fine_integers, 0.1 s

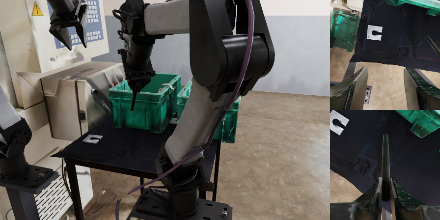R 227 -33 214, 61 44 -66, 60 -80 2, 10. L 245 158 333, 57 -1 -82, 19 -97 15, 45. Camera -418 -317 424, 89 27 -37, 29 -96 -1
22658,-3261,21432,-25259,-8466,-11484,964,24507,15839,33273,29010,3514,8978,4478

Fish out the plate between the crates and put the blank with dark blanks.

22441,-1891,23265,-24073,-9402,-11440,0,24142,13536,32035,28498,5513,6595,4494
